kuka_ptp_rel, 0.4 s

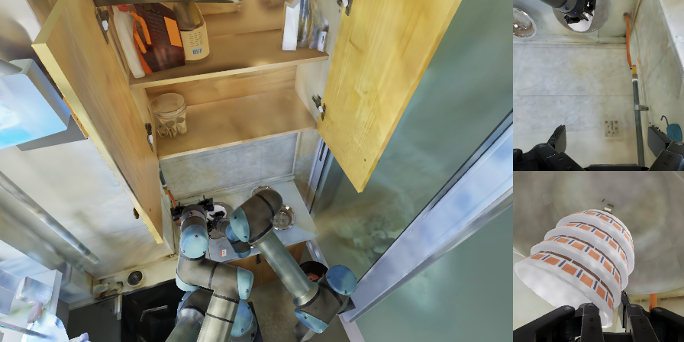R joints 116 -31 108 -222 -92 -14, 592 225 139, 73 34 -59, -55 81 -22, 22. L joints 56 -146 134 -131 -63 -19, 377 267 638, 84 0 -54, 0 100 0, 88. Camera -224 203 1470, 62 -19 -76, -30 -95 0

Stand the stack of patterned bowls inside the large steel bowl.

R: PTP_REL {A1 0.68, A2 1.29, A3 -0.98, A4 1.79, A5 -0.61, A6 -8.14}
R: GRIP(0.2)
